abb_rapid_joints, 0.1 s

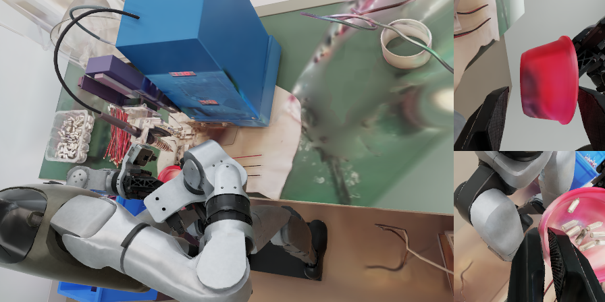R joints 26 -74 -3 -31 8 -35 71, 59 -138 100, -28 62 -73, 75 62 23, 6. L joints 3 14 -17 -12 -71 71 -27, 98 -73 82, -2 -100 -1, -6 0 100, 53. Camera -3 -550 722, 23 47 -85, 11 -88 -46
T_ROB_R: MoveAbsJ [25.8,-74.4,-3.2,-30.9,8.2,-34.7,71.2], vmax, fine, tool0;
T_ROB_R: g_MoveTo 6.0;
T_ROB_L: MoveAbsJ [3.0,13.9,-16.5,-11.8,-71.1,71.2,-26.9], vmax, fine, tool0;
T_ROB_L: g_MoveTo 53.1;

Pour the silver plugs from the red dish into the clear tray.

T_ROB_R: g_MoveTo 0.0;
T_ROB_L: MoveAbsJ [3.7,13.8,-16.4,-12.2,-71.0,70.8,-26.8], vmax, fine, tool0;
T_ROB_L: g_MoveTo 46.1;
